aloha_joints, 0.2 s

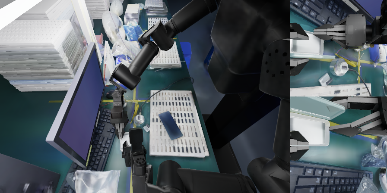R joints -55 -2 82 -52 -22 16 38, 455 162 32, 0 67 -74, 100 7 6, 2. L joints 2 37 -7 -96 -8 3 -66, 395 217 67, 22 -70 -68, -98 -17 -14, 37. Camera 334 431 681, -1 -62 -78, -100 3 -1
[0.035, 0.652, -0.128, -1.670, -0.135, 0.054, -1.154, 0.34, -0.957, -0.035, 1.428, -0.899, -0.384, 0.284, 0.671, 0.02]

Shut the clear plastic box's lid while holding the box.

[0.023, 0.636, -0.122, -1.688, -0.121, 0.159, -1.166, 0.34, -0.957, -0.035, 1.428, -0.899, -0.384, 0.284, 0.671, 0.00]
